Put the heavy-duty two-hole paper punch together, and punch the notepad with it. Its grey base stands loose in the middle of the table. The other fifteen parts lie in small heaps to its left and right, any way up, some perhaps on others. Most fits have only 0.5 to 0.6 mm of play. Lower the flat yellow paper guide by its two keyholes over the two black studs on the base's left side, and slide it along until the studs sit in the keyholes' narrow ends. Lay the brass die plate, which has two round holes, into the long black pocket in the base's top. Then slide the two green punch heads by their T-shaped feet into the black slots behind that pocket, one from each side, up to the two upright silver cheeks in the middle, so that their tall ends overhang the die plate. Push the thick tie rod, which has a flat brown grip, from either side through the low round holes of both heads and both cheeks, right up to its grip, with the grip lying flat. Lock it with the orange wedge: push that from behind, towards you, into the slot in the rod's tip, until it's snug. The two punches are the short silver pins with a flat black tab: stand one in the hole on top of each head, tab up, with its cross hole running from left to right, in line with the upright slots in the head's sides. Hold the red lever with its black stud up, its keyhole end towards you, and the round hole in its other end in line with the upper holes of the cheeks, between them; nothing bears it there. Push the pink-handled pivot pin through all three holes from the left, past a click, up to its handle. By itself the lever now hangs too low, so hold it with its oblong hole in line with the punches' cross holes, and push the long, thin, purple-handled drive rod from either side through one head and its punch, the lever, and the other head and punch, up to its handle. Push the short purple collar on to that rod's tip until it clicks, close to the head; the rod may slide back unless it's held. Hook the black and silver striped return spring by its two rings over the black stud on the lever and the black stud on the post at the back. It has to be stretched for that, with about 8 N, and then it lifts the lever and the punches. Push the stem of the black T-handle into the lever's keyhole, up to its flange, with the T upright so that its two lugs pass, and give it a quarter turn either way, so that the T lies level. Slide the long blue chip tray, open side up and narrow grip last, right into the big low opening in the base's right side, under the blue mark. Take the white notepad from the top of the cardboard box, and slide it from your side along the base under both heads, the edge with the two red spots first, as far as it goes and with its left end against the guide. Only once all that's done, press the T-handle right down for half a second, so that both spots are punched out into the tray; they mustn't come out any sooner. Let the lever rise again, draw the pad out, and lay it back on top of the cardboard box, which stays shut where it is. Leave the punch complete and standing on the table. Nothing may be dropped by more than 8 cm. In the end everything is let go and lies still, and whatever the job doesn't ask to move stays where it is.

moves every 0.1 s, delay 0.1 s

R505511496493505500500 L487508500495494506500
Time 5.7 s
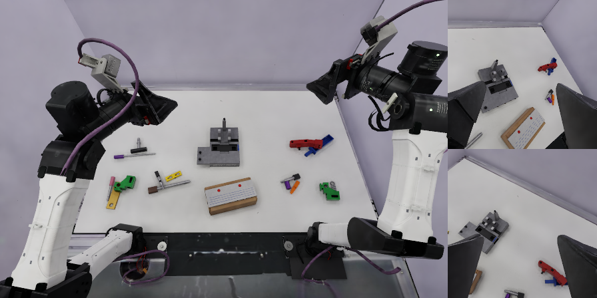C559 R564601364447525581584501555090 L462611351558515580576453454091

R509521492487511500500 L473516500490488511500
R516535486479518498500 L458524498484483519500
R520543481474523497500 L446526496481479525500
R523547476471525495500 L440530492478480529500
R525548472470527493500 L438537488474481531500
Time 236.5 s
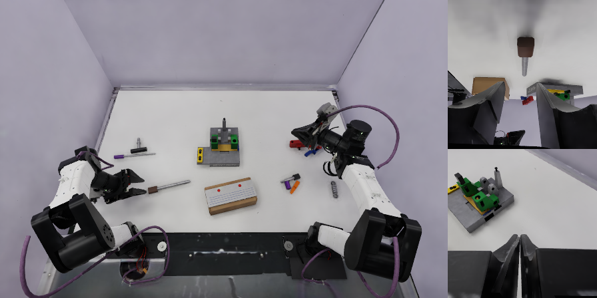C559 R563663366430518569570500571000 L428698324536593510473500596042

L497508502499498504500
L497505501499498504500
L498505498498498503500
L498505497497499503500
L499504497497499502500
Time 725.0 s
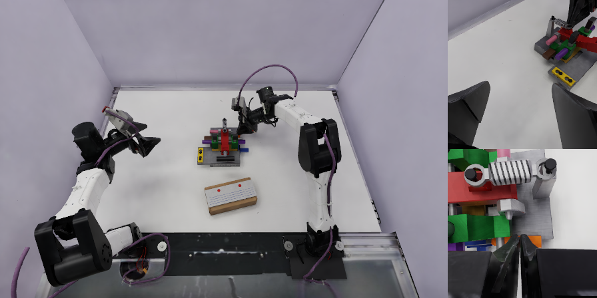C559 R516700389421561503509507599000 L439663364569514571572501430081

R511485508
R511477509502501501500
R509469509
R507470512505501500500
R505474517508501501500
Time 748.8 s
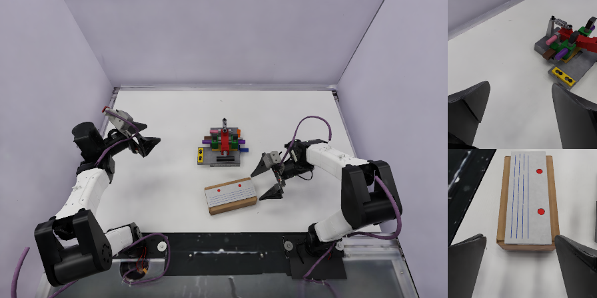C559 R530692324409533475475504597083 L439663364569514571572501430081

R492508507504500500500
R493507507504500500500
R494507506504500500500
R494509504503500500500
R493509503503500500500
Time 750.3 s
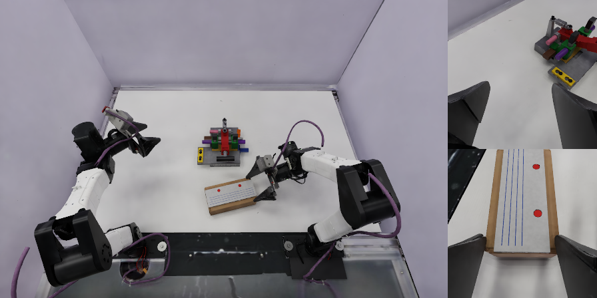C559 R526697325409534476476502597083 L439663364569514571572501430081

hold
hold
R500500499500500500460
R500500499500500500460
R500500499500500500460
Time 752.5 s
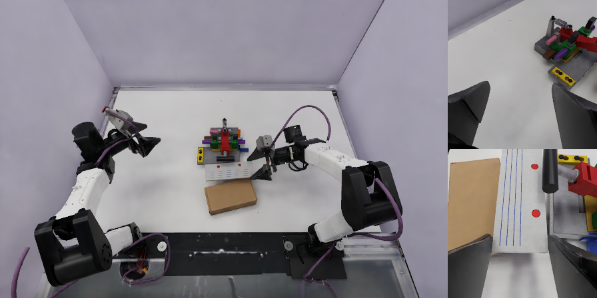C559 R525691343407536494494500600066 L439663364569514571572501430081

R494507544507505504490
R495508538506502503490
R496511534504501502490
R497513532501500501490
R498506526
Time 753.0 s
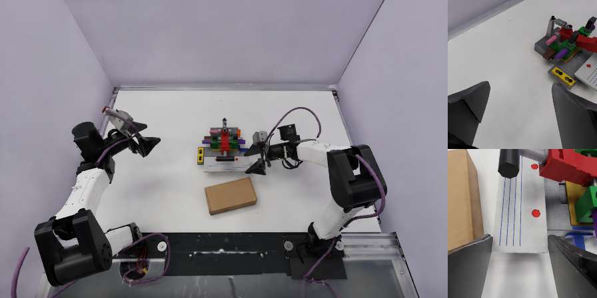C559 R523699352406535498499502600066 L439663364569514571572501430081

R499500521504500502490
R501495515505501502490
R501494513505501502490
R501494513505501502490
R501495512504501502490
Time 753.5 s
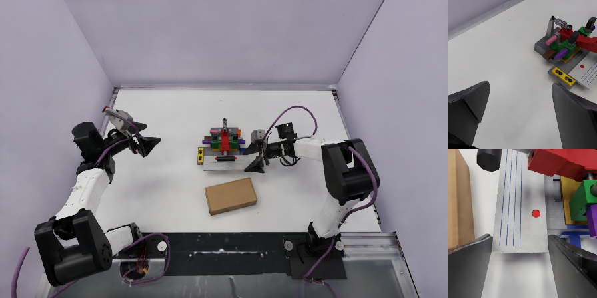C559 R522701355406535498498503600066 L439663364569514571572501430081

R501495511504500502490
R501495510503500501490
R500496507
R499498502
R499501498
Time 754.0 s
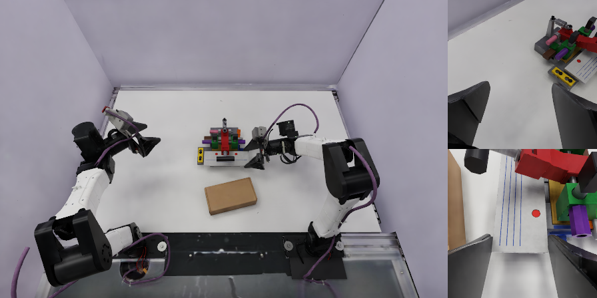C559 R522700358406534500500499600066 L439663364569514571572501430081

R499502497
R499501497
R499500497
R500500498
R500500497
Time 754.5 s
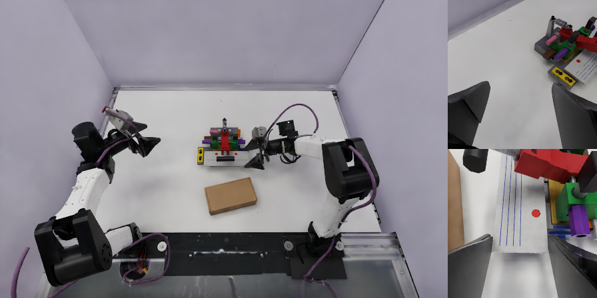C559 R522700359406535500499499600066 L439663364569514571572501430081

R499500497
R499500498
R499499498
hold
R500501500
R499502502
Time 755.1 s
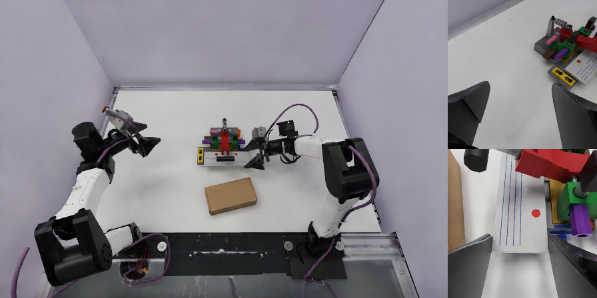C559 R523700358406535500499499600066 L439663364569514571572501430081

R499504504
R499505505
R499502506
R499499505
R499499505
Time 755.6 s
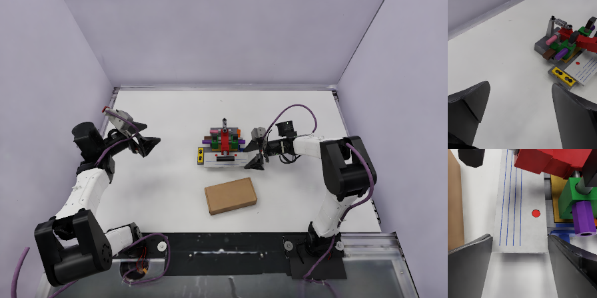C559 R522702358406534499499501600066 L439663364569514571572501430081

R499499505
R499499505
R500499505
R500499505
R500499505
R500499504
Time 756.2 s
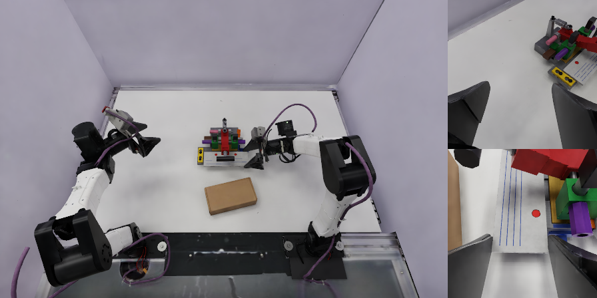C559 R522702359406534499499501600066 L439663364569514571572501430081

R500500503
R501500502
R501500502
R501500502
R501500502
R501501502
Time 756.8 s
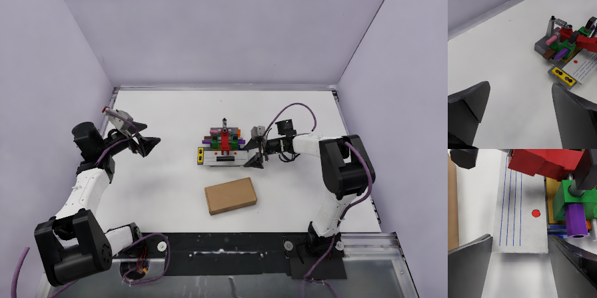C559 R522702360406534499499500600066 L439663364569514571572501430081

R501501502
hold
R500500501
hold
R499500501
R499500502
R500501504
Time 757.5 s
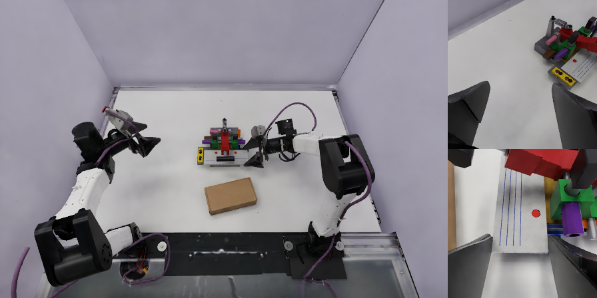C559 R522702361406534499499499600066 L439663364569514571572501430081

R500501505500501500490
R500501505
R500500505
R499500506
R499500507
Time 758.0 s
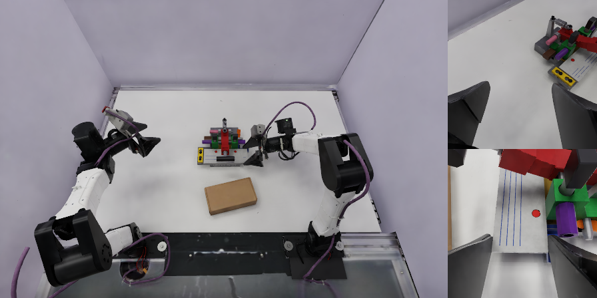C559 R522702363406534500499499600066 L439663364569514571572501430081

R500500507
R500500504
R500500502
hold
hold
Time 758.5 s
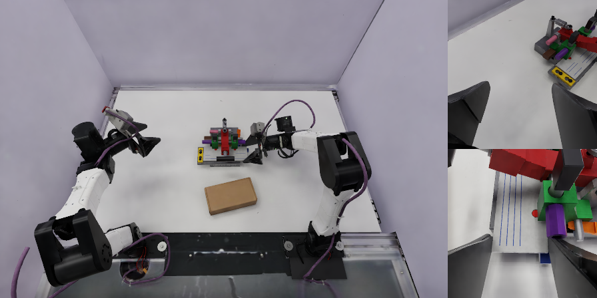C559 R522702365406534500499498600066 L439663364569514571572501430081

hold
R500500502
R500501505
R500501508
R501501509
R501501508
R501501507
R499501504
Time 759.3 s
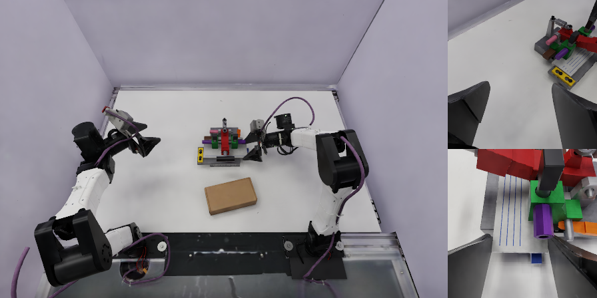C559 R521702368406534500500499600066 L439663364569514571572501430081

R497501503
R496501503
R495501503
R496501503
R497500504
R497500504
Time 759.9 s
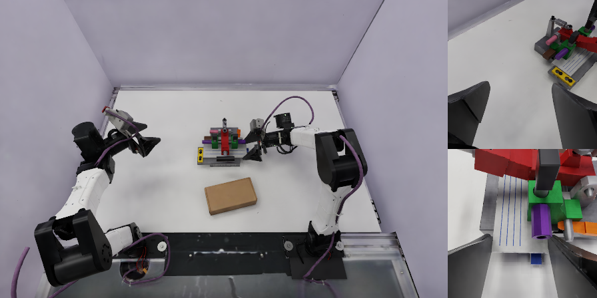C559 R521702368406533499499500600066 L439663364569514571572501430081

R497500504
R497500504
R498501504
R498501504
R499501504
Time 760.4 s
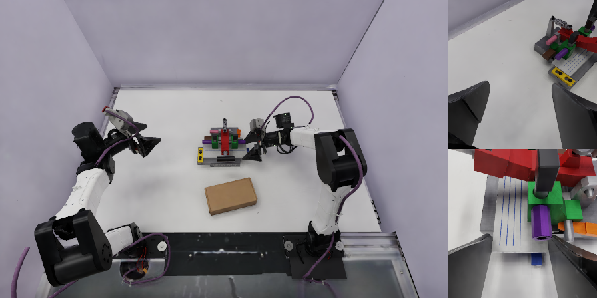C559 R521702368406533499500501600066 L439663364569514571572501430081

R499500504
R499500503501500500490 L514508499484497496460
R500499501 L529516497469494491460
L540517495457491490460
L544515493453488491464
L541516492451485495469
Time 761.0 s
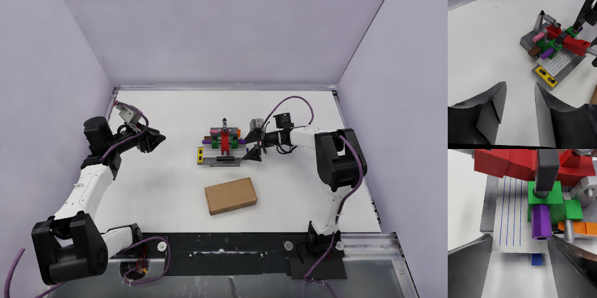C559 R521702368406533499500501600066 L448665364569526567572482433031

L539521490449483499484
L540524487449481504500
L540524484450480509500
L540522480453478515500
L540520478456477521500
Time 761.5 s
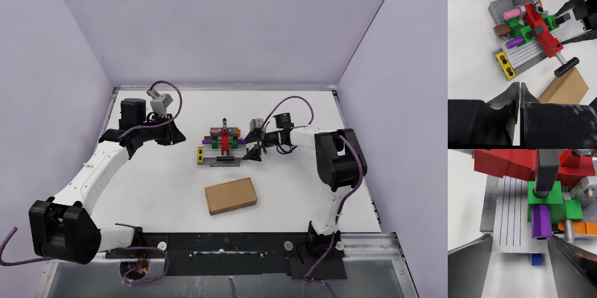C559 R521702368406533499500501600066 L468668361562559552579453460005

L538519475461477528500
L537518473465477533500
L535516472473478538500
L534513471480480541500
L532512479489484536500
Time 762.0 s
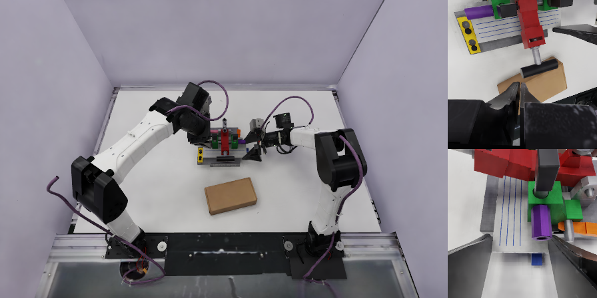C559 R521702368406533499500501600066 L492671355532590529595470490005

L529510488496488529500
L509517493498491521500
L493522497499493515500
L483518497499494511500
L485511498499495508500
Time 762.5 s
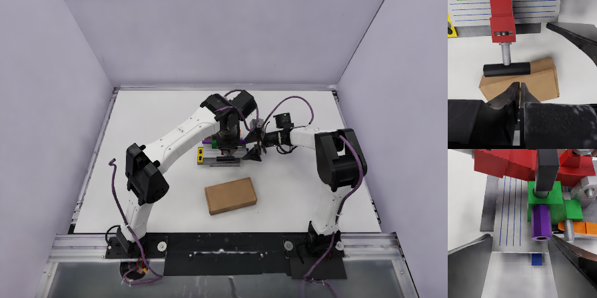C559 R521702368406533499500501600066 L506676350506597525600494498005

L490503500501497505500
L492501501501497504500
L492501501501498504500
L492501500501498504500
L492501500500498503500
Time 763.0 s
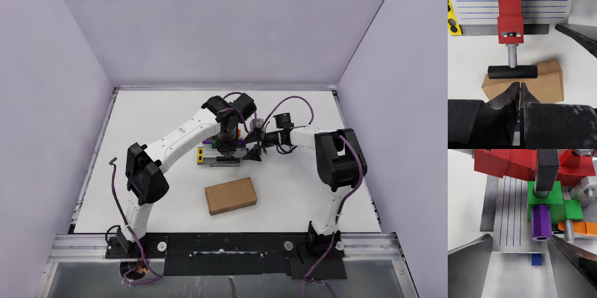C559 R521702368406533499500501600066 L504678350503597525600497500005

L494501499500499503500
L495501498
L496501499
L498501499
hold
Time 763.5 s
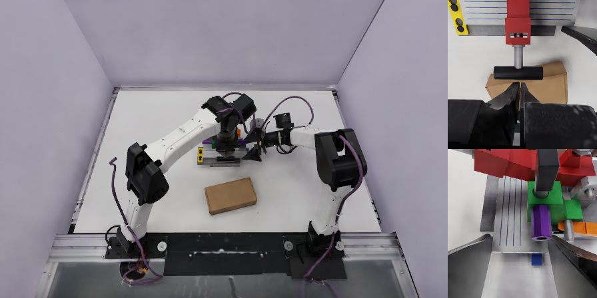C559 R521702368406533499500501600066 L503678350500597525600500501005

hold
hold
L501506501500499500500
L501514502
L502518500
L506518501
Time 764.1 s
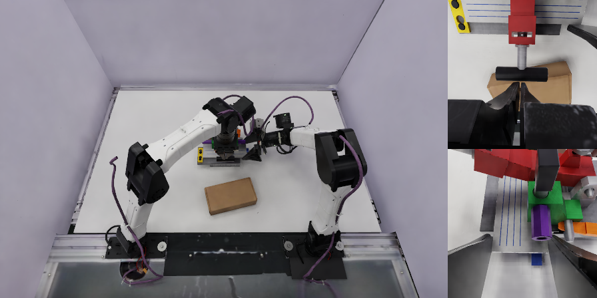C559 R521702368406533499500501600066 L502681349497597523600502501005

L508514502503499497500
L511510503504500496500
L511509504505500495500
L511508505505500495500
L511506506506500494500
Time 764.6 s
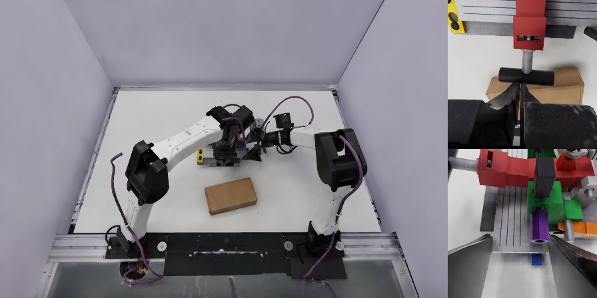C559 R521702368406533499500501600066 L500690347494598520600506502005

L511504507506500494500
L512502507506500494500
L512502507506500494500
L510504506505500496500
L509506505503500497500
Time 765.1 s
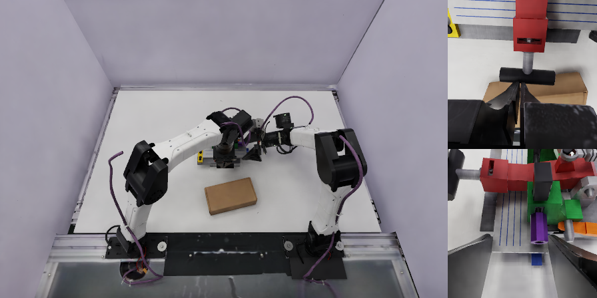C559 R521702368406533499500501600066 L500693347495598520600504503005

L509507505503500498500
L508509505502501499500
L507512503
L506513504501501500500
L506513503
L507510506
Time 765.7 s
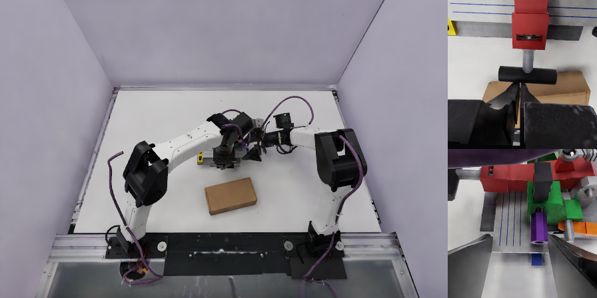C559 R521702368406533499500501600066 L500694346495598520600505502005

L507509507
L507509506
L507509506
L507509507
L507509506
L507509506
L507508506
L506508506
L506508507
L506508506
L506508506
L506508506
L508487508504500496500
L509467509507500493500
L508459509507500493500
L507453509507500493500
L501458507504500497500
L494468504500499501500
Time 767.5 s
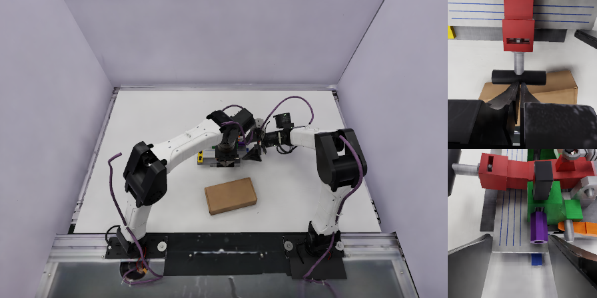C559 R521702368406533499500501600066 L503690349499597524600501502005

L490469500497499503500
L489470498496499503500
L492474498497500503500
L494476498498500502500
L494482496
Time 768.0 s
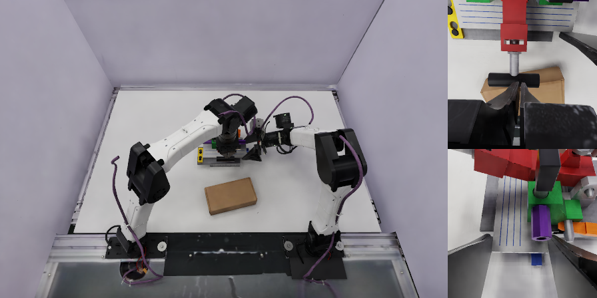C559 R521702368406533499500501600066 L504680351500596526600499503005

L493487495
L492492494497501502500
L493492494497501502500
L494492495
L495493496
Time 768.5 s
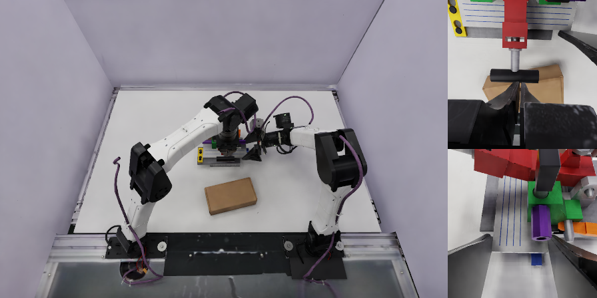C559 R521702368406533499500501600066 L504678351499597526600500504005

L495495496
L497498497
L499499498
L501498499
L502498500
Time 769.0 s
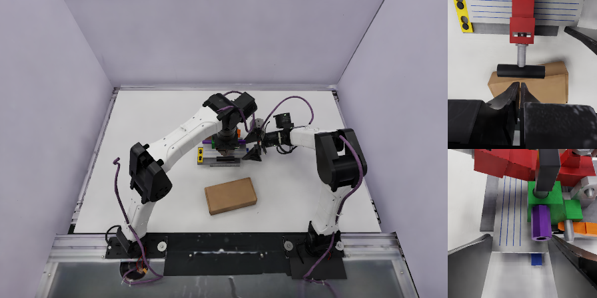C559 R521702368406533499500501600066 L502677351497597524600502503005

L502498500
L502498500
L502499501
L501499501
hold
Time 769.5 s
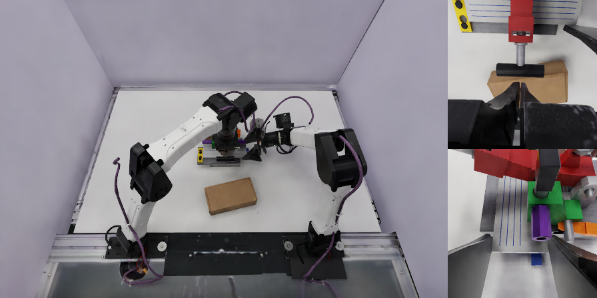C559 R521702368406533499500501600066 L502676350498597524600501503005

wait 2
L502490519504506484500
L502481536507513468500
L484474553514517459500
L469462563522519455500
L460456558532521458500
L458456550539524463500
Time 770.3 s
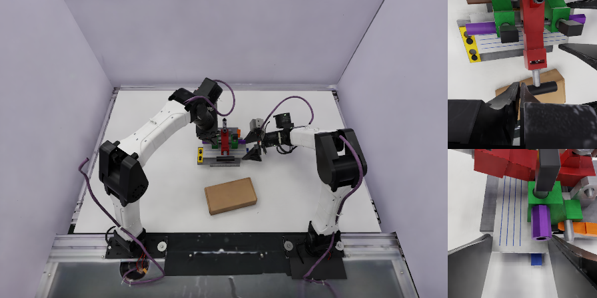C559 R521702368406533499500501600066 L490675364529591529596471496005

L457462535544525471500
L455462526548525477500
L453463515552524483500
L453461507555523488500
L455463497556522495500
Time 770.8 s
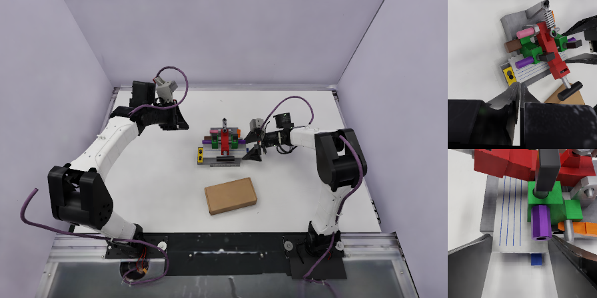C559 R521702368406533499500501600066 L465668375559561554581452466005

L457465489557521500500
R503500486 L462471480555519505500
R506499472 L464477473553517509500
R507497461498500500490 L470489473542512510500
R507493452494500500490 L475499475532508509500
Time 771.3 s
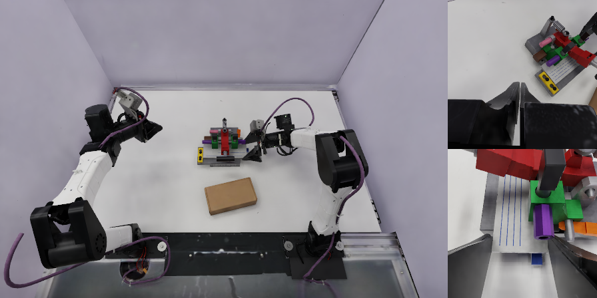C559 R522702367406533501500498600066 L443663370566527570575480437005

R507488442490496500490 L488500484521507507500
R506484432488492501490 L499500490513506504500
R506475418487487501490 L506496495509506503500
R508472406486483501490 L507498496506505501500
R509477402486482502490 L507500495504504501500
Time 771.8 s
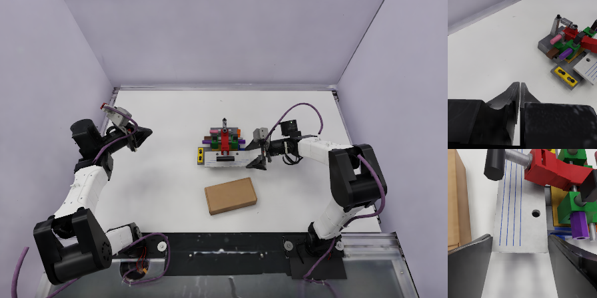C559 R524695354407536500497492600066 L437663366566517573574498433005

R509482403487481502490 L507502495503504500500
R510499411484485502490 L506502495502503500500
R509511420482488501490 L504500497
R506522442482492502490 L502499498
R502524463485495502490 L501499499
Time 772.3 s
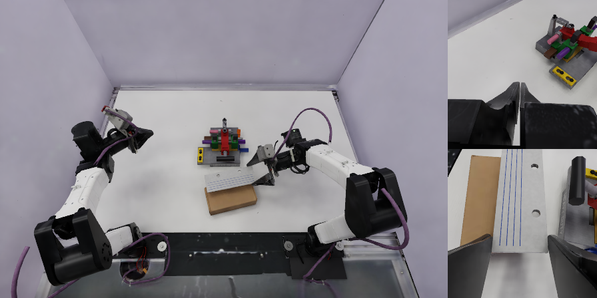C559 R526689333409539485479490597066 L438663365568515571572501431005

R501516475487497503490
R501512478486498503490
R502509476485498503490
R502507474485498503490
R502506474484499503490
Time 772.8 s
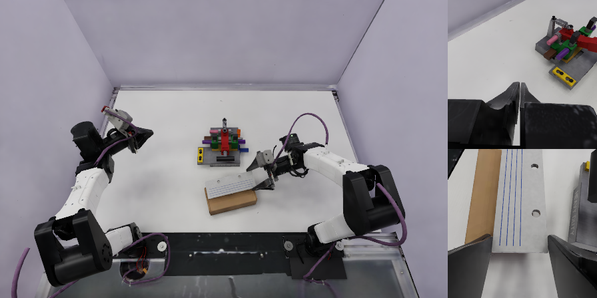C559 R525693332410539483477489597066 L438662365569514571572501430005

R502505474484499503490
R502505476485499502490
R502502481487500502490
R502500486490500501490
R501499490493500500490
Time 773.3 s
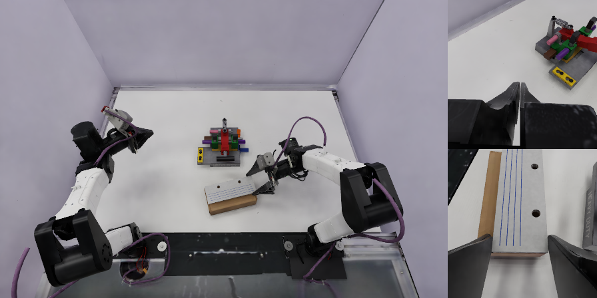C559 R525695327409535478476496597066 L438662365569514571572501430005

R501499494496500500490
R501500497
hold
hold
hold
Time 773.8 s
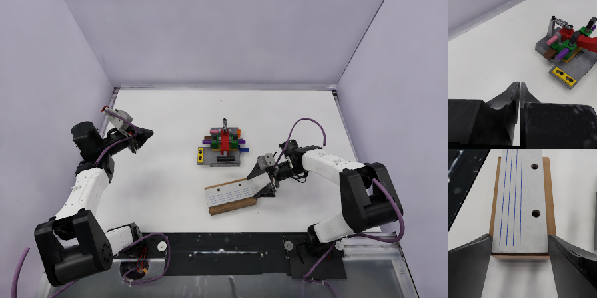C559 R526694325409533476476502597066 L438662365569514571572501430005

hold
R500503501
R499506501
R499506502
R500507504
R501508507
R501508506
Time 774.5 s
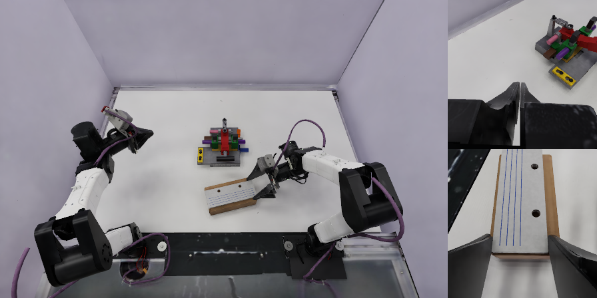C559 R526696324409533476476502597066 L438663365569515571572501431005

R500506505
R500503505503501500490
R500501505504501500490
R500501505503501500490
R500500505503501499490
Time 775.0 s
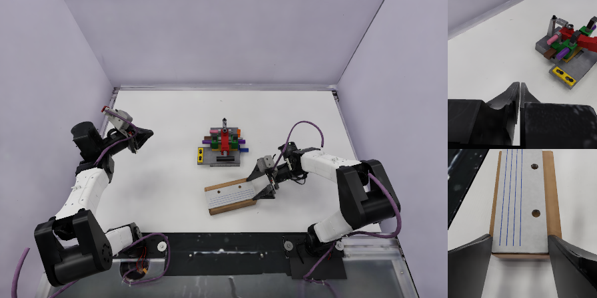C559 R526697324409533476475503597066 L438663365568515571572501431005

R500500505
R500500504
R500501502
R501501501
hold
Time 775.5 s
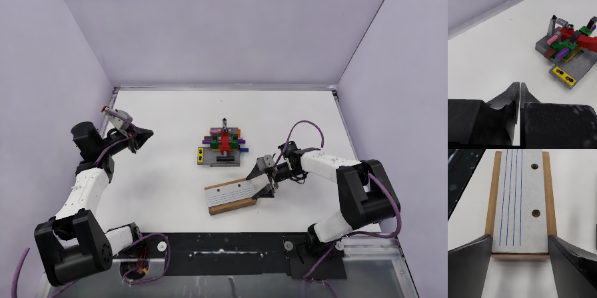C559 R525697325408533477476501597066 L438663365568515571572501431005

hold
hold
R500501500500500500516
R499503499500500502516
R499502499500500502515
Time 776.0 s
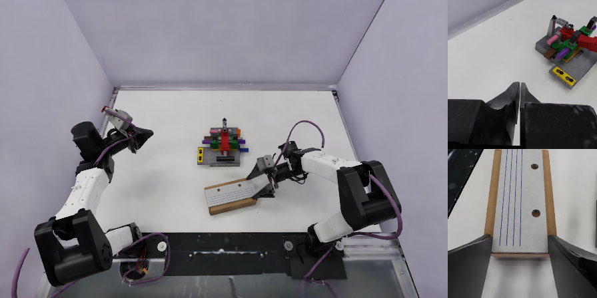C559 R526697325409534478476501597072 L438663365568515571572501431005

R499502499
R502495500500499501500
R505488500501497501500
R509484502501498501500
R513481505500500501500
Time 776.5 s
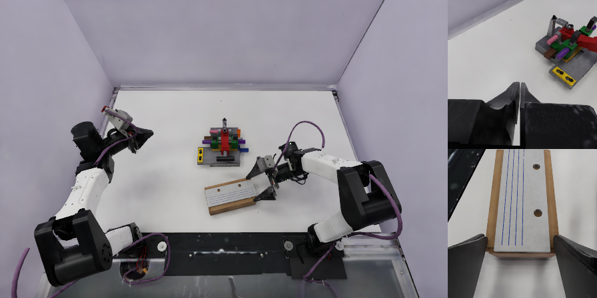C559 R526697325409534477476501597080 L438663365568515571572501431005

R510487502
R506493499
R502496497
R500496500
R500496501
